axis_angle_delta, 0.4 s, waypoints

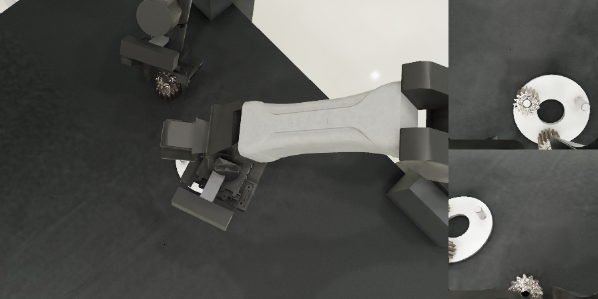R 241 -203 49, 62 31 -72, 46 -89 0, 74. L 261 11 85, 16 10 -98, 37 -93 -3, 68. Camera 362 95 846, -13 -14 -98, -73 68 0

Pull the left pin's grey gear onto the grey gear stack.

right position: 0.0 0.0 0.7
left position: 2.4 0.0 0.1; rotation: -0.03 0.00 -1.00 24.1; gripper: 6.8
